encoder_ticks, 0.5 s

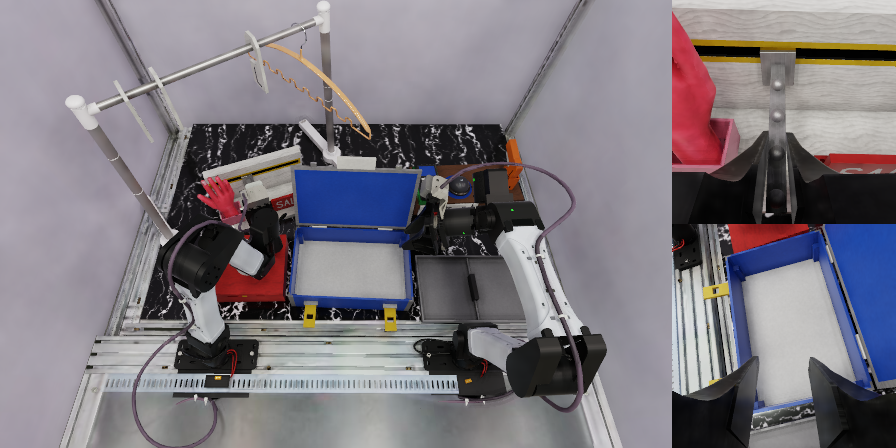R joints 3 66 63 -60 -64 -52, 211 -150 235, 16 90 -41, 96 -23 -14, 40. L joints -27 107 29 69 -49 -7, 403 242 85, 93 37 -8, 37 -93 1, 13. Camera -171 12 947, 50 0 -86, 0 -100 0
2080,2800,2760,1368,1321,1458,40,1738,3264,2383,2835,1496,1972,13

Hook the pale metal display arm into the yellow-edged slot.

2080,2800,2760,1368,1321,1458,41,1736,3266,2384,2827,1503,1973,0
